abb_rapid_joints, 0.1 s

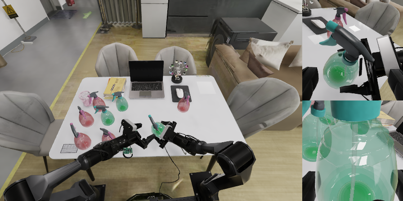R joints 25 88 -23 -26 -48 -5, 291 -67 130, 65 68 -34, 76 -56 34, 81. L joints -47 71 -39 53 -9 -66, 230 9 237, 55 -77 -33, -75 -63 21, 83. Camera -115 0 864, 66 -3 -75, -5 -100 0
T_ROB_R: MoveAbsJ [25.3,87.6,-23.0,-26.3,-47.5,-5.1], vmax, fine, tool0;
T_ROB_R: g_MoveTo 80.6;
T_ROB_L: MoveAbsJ [-47.0,71.5,-39.2,52.9,-9.1,-65.6], vmax, fine, tool0;
T_ROB_L: g_MoveTo 83.3;

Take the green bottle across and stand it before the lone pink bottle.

T_ROB_R: MoveAbsJ [26.8,89.8,-24.3,-24.4,-48.7,-9.4], vmax, fine, tool0;
T_ROB_R: g_MoveTo 65.6;
T_ROB_L: MoveAbsJ [-52.3,71.0,-43.4,43.7,4.5,-68.5], vmax, fine, tool0;
T_ROB_L: g_MoveTo 76.5;
